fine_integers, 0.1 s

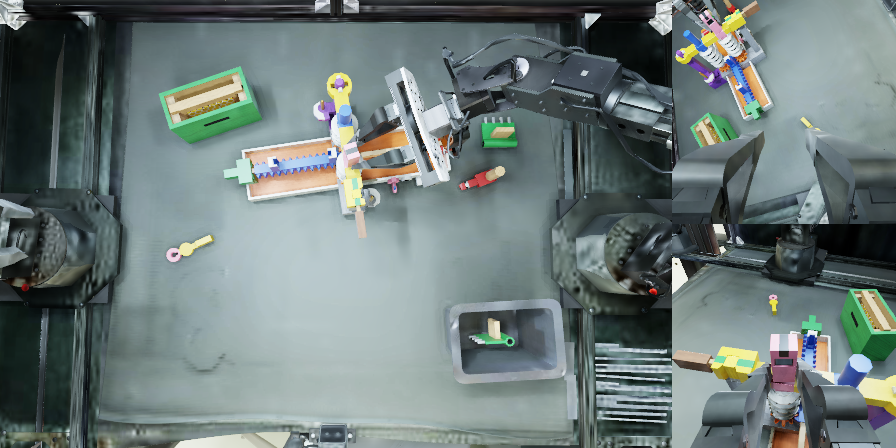R 129 -29 167, -28 82 -51, 95 32 0, 20. L 11 308 320, 0 -68 -73, -92 28 -27, 32. Camera -5 -7 717, 7 1 -100, 1 -100 0
12890,-2881,16682,-12730,-17835,-7297,2002,1122,30850,32026,14349,-21652,8535,3169

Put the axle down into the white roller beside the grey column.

12893,-2891,16534,-12680,-18003,-7195,1580,1125,30860,32019,14349,-21645,8543,3190
